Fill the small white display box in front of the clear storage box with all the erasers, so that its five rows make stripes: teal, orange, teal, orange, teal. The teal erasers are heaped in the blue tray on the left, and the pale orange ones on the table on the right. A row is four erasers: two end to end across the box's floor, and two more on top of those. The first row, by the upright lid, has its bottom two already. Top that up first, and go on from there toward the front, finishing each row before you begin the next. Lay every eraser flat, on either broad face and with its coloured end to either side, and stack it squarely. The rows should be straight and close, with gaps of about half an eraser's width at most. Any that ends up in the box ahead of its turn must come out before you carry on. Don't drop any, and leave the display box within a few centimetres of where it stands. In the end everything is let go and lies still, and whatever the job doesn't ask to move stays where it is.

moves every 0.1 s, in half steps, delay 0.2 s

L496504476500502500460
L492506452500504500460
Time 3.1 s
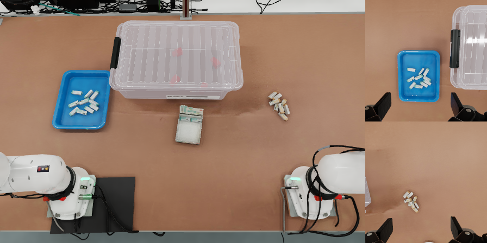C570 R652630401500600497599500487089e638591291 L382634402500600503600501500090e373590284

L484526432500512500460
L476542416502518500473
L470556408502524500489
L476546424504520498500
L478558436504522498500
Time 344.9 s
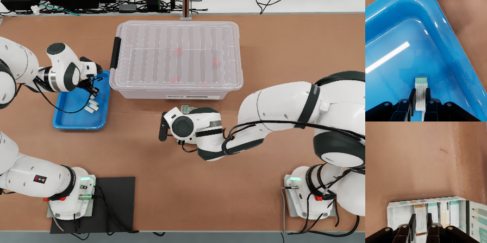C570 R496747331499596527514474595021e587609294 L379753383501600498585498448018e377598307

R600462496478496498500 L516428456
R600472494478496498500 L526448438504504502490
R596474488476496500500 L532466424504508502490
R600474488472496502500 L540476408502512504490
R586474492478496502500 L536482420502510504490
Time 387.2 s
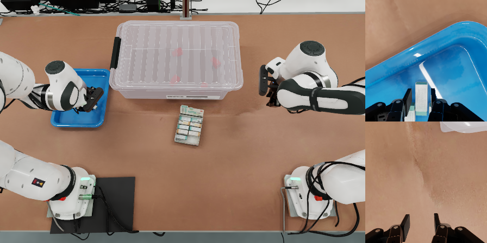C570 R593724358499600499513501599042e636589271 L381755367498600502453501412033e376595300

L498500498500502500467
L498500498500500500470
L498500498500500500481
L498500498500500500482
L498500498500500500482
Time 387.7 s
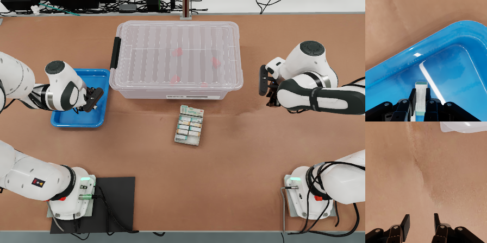C570 R593724358499600499513501599042e636589271 L381755367499600502452501412018e376595299

L498476498
L498450498
L516412482498498498490
L532374466
L552376446498494498490
L566392430500494498490
L574422414500492498490
L556452420
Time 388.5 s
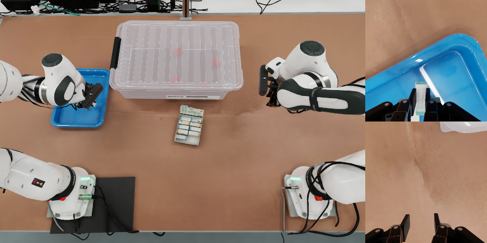C570 R593724358499600499513501599042e636589271 L385744366499600500452500412018e372591288

L554464424500494502490
L556466426500494502490
L564464424500492502490
L554464434500494502490
L560466438500492502490
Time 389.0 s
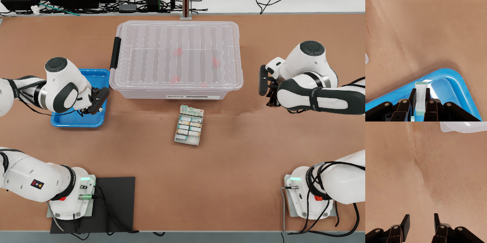C570 R593724358499600499513501599042e636589271 L397737354500600500455500411018e369589273

L566468440500492500490
L578470436500490500490
L564474444500492500490
L568476448500492500490
L570478450500490500490
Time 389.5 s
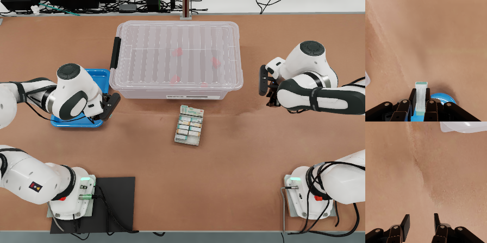C570 R593724358499600499513501599042e636589271 L410734346500600500457500410018e368589267

L580478450500490500490
L566480458500492500490
L572480464500492502490
L578482468498490502490
L590486468498490502490
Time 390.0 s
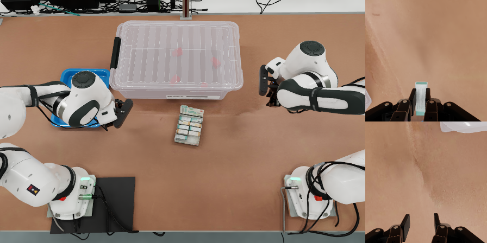C570 R593724358499600499513501599042e636589271 L423733339500600501459501409018e369589266

L576490472496492502490
L580498474496492502490
L584502476494490504490
L594504474496490504490
L582504478496490504490
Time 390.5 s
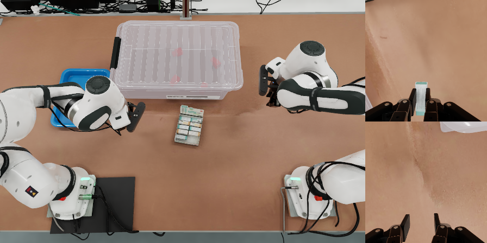C570 R593724358499600499513501599042e636589271 L437731334501600502462503408018e372589267

L586506478496490504490
L588506482496490504490
L596504482496490504490
L580504486498492504490
L580506486498494504490
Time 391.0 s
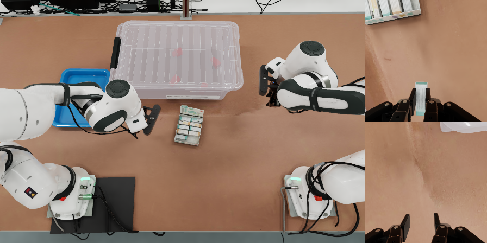C570 R593724358499600499513501599042e636589271 L452732331501600501466501406018e380590273

L582506488500494506490
L590506488500492506490
L576504490500492506490
L580506490500492506490
L582508492500492508490
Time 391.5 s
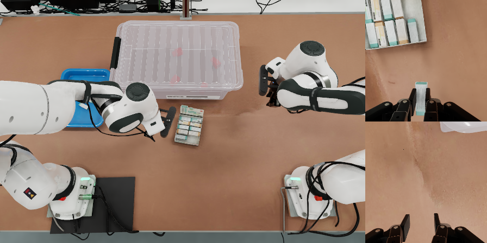C570 R593724358499600499513501599042e636589271 L467733328503600500469501405018e388591280

L588508490502492508490
L596508488502492508490
L600512488502490506490
L578510492502492506490
L574512494502490506490
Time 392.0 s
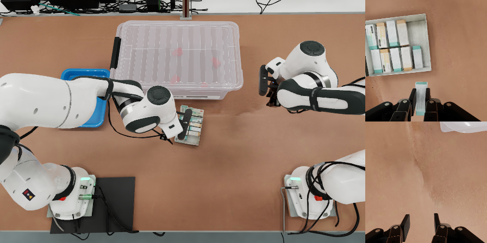C570 R593724358499600499513501599042e636589271 L483735325502600500472500404018e396595287

L572512496502490508490
L572512498504488508490
L572512498506488508490
L564514500508488508490
L556516502510488508490
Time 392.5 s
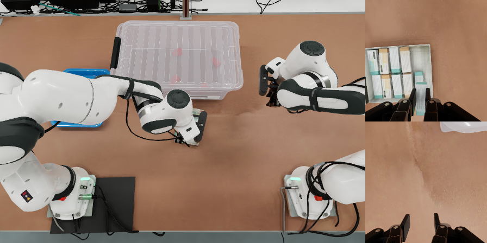C570 R593724358499600499513501599042e636589271 L497738322503600498477499403018e405600293

L536510508510490508490
L528510510512490508490
L522508512512490508490
L518504514512492506490
L516506512510492506490
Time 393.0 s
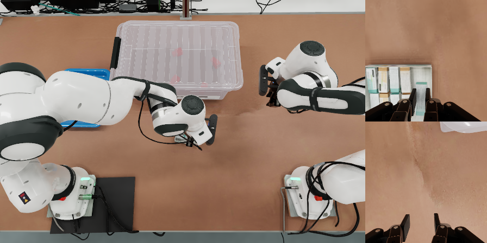C570 R593724358499600499513501599042e636589271 L507741320502600500482500402018e412604296

L514506514510492506490
L512508514512490506490
L508504514512492506490
L506506512512494506490
L506508512510494506490
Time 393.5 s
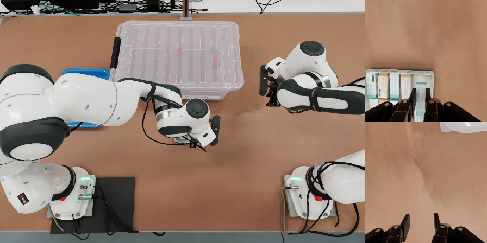C570 R593724358499600499513501599042e636589271 L510743320501600502485502401018e415607296

L504508514510494506490
L504504516510496504490
L502500516510496504490
L502496516510496504490
L502494514510496504490
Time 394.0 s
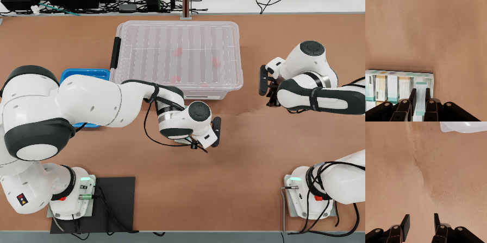C570 R593724358499600499513501599042e636589271 L510745320500600503487503401018e417608296

L504494514508496504490
L502494510506498504490
L500496506
L498498504
hold
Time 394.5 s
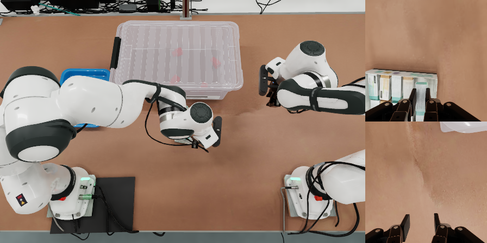C570 R593724358499600499513501599042e636589271 L511745321499600506488506401018e417608296

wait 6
L498504500
L498510502500502500490
L498516502500504500490
L500520502
L504520502500506498490
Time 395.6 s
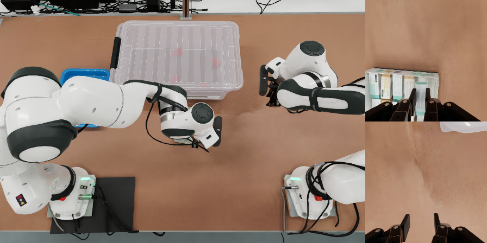C570 R593724358499600499513501599042e636589271 L510745322498600507488507401018e418608296

L508520502500506496490
L514518502500508494490
L516518502500508492490
L514516502500508494490
L512516504500508494490
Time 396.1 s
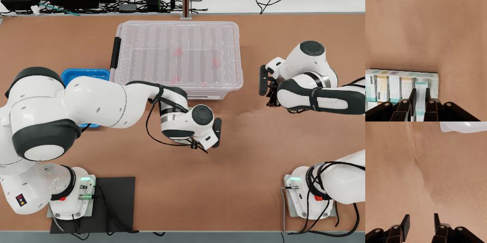C570 R593724358499600499513501599042e636589271 L510748322497600507486507401018e419610297

L510512504500508496490
L510508504498508494490
L508504502498506496490
L508502502498506496490
L508502502500504496490
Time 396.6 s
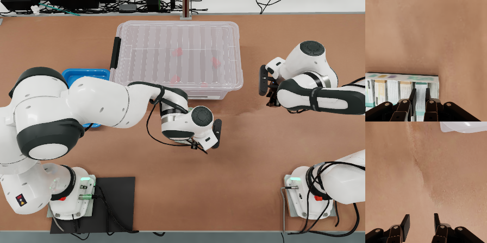C570 R593724358499600499513501599042e636589271 L510751322498600508484507402018e420611297

L508502502498504496490
L506502502
hold
hold
hold
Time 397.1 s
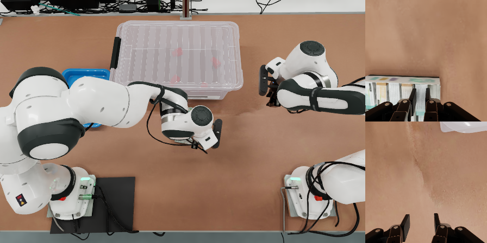C570 R593724358499600499513501599042e636589271 L511751322499600508482507402018e420611297

hold
L500498496
L500498496
L500498496
L500498496
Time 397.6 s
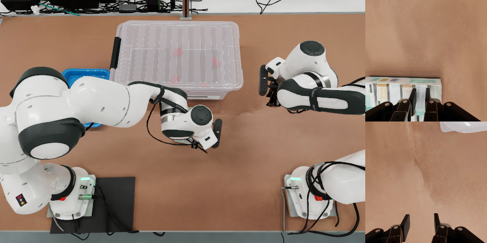C570 R593724358499600499513501599042e636589271 L512751323500600507482507402018e420611298

L500498496
L500498496
L500498496500500500514
hold
hold
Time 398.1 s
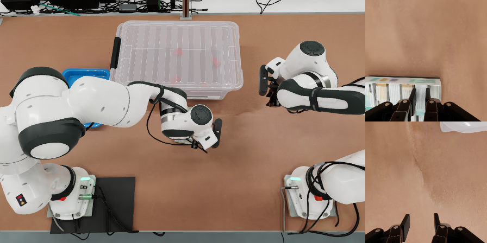C570 R593724358499600499513501599042e636589271 L512751323500600507482507402018e420611298

L498498498500500500495
L498486498500500500490
L498474498500500500491
L482446502
L466418506
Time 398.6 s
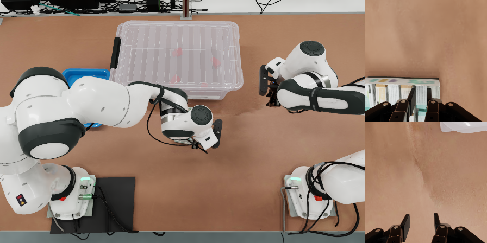C570 R593724358499600499513501599042e636589271 L512751322500600506482506402022e420611298

L430424510500502502500
L398442510500504504500
L374464507498506506500
L388480504500504506500
L392486504500504504500
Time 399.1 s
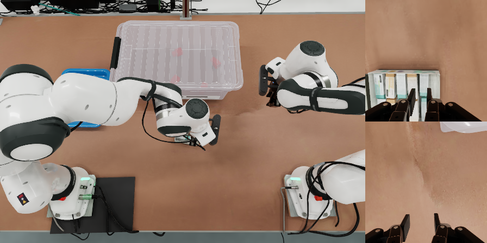C570 R593724358499600499513501599042e636589271 L508742323502600505481505402021e414606296

L396488502500504500500
L390488502498504500500
L406488502
L402486504500504500500
L400484504500504500500
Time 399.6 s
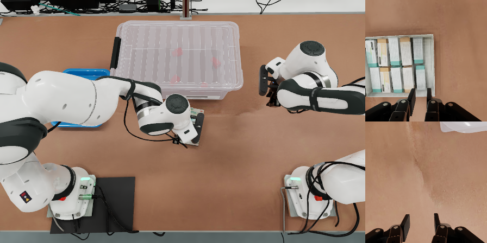C570 R593724358499600499513501599042e636589271 L491741324500600502478502402021e404599293

L392484504500506500500
L406484504
L402484506502504500521
L400484506502504500521
L392484508500504500519
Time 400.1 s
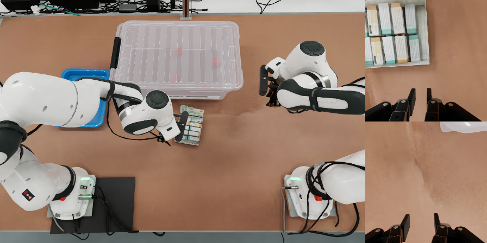C570 R593724358499600499513501599042e636589271 L475741325499600500475500403022e396595288

L408484508502504498505
L404484512
L402484516504504498500
L392486518504504500500
L408486516504504500500
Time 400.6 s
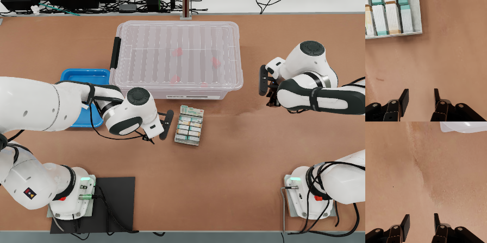C570 R593724358499600499513501599042e636589271 L460741327499600498473498404042e389592283

L408484518506504498500
L406484520506504498500
L398484524504504498500
L412486520
L412486522504504498500
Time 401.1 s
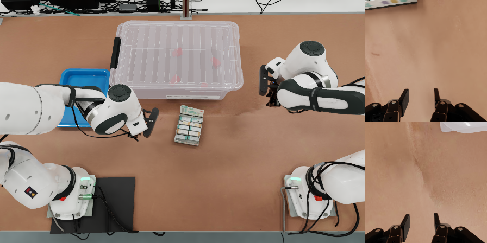C570 R593724358499600499513501599042e636589271 L445741330499600499470498405042e383590278

L410486524504504498500
L402486528504506498500
L416486524
L416486526
L414486528504504498500
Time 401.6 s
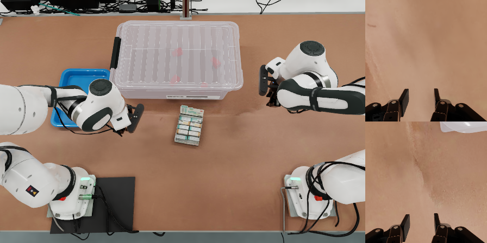C570 R593724358499600499513501599042e636589271 L430740335499600498467498406042e377589274

L406488534504506500500
L418488528504506500500
L416488532506506500500
L416488534506506500500
L408488538504508502500
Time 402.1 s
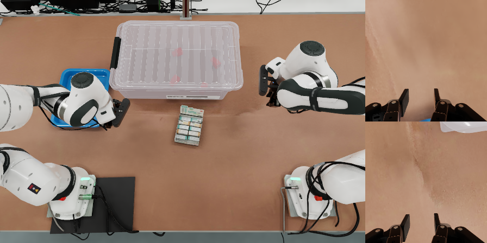C570 R593724358499600499513501599042e636589271 L416740341500600498465498406042e373589273

L422490530504506502500
L420490532504506502500
L420490536504506502500
L414490544504508502500
L408492550504508500500
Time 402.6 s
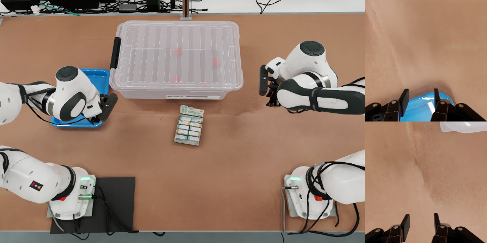C570 R593724358499600499513501599042e636589271 L402740348500600499463499407042e370589273

L406492554502508502500
L424496544502508502500
L426502544500508504500
L428508544498510504500
L426512544498510506500
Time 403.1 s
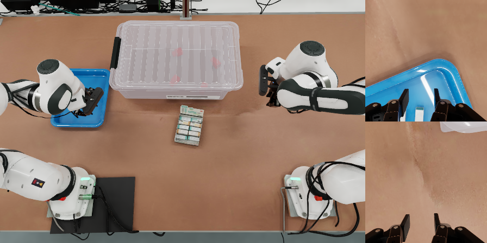C570 R593724358499600499513501599042e636589271 L388738355501600501459501409042e368589274

L424514546498510506500
L430518542498510506500
L436518538498510506500
L452516528498508506500
L458516524498508506500
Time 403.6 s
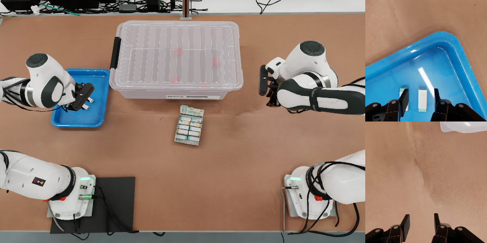C570 R593724358499600499513501599042e636589271 L377739362501600501455501411042e367590278

L464516522498508504500
L468514520500508504500
L468514518500506504500
L470516516500506504500
L472516514498506502500
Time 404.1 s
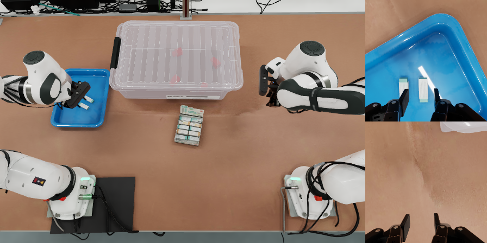C570 R593724358499600499513501599042e636589271 L372741365500600500450500413042e368590283

L476514512
L480516512
L482518510
L484518510500502502500
L486516508
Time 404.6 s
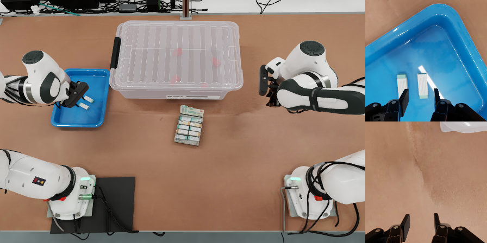C570 R593724358499600499513501599042e636589271 L369743366499600500448500415042e368591286

L488512506
L488508506
L490504506
L490504506
L490504506
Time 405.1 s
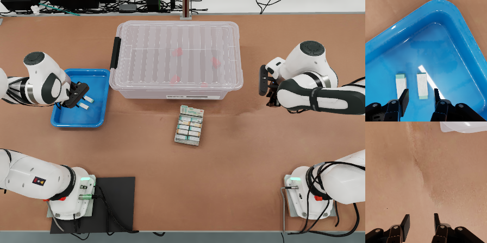C570 R593724358499600499513501599042e636589271 L369744367499600500447499415042e369591288

L490504504
L494504504
hold
hold
L504500500
L504500500
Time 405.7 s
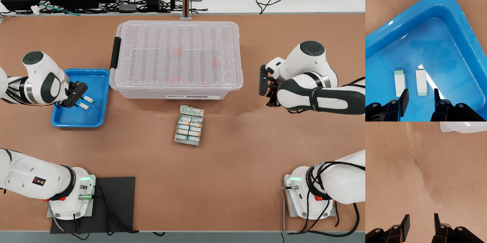C570 R593724358499600499513501599042e636589271 L367745367498600500447499415042e369591289

hold
hold
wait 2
L502514502502494500493
L502528504502490500493
L502530502502490500494
